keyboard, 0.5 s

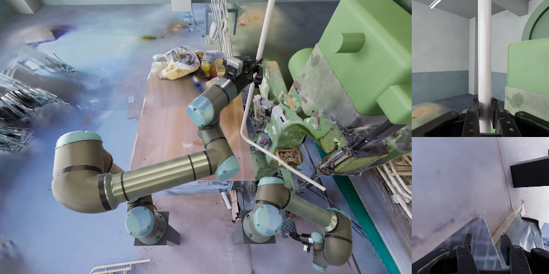R 656 1708 150, -66 71 26, -66 -71 26, 40. L 176 404 572, 65 -1 76, 76 -2 -65, 17. Camera 1122, -1 84 54, 100 1 0

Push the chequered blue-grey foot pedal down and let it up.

R> r5 x1 L> r5 x17
